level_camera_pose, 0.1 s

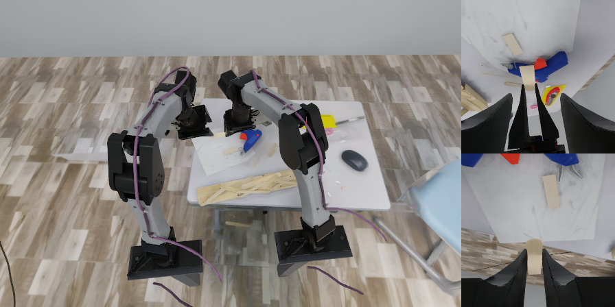R -26 754 554, -6 99 10, 18 11 -98, 16. L -95 716 545, 17 96 24, -14 -22 97, 51. Camera 863, -2 85 52, 100 3 0
R494688389494599510518511402016 L476679386517596524486478597051

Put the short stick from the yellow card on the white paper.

R493691389494600508517509402001 L477686386517597517483486597052
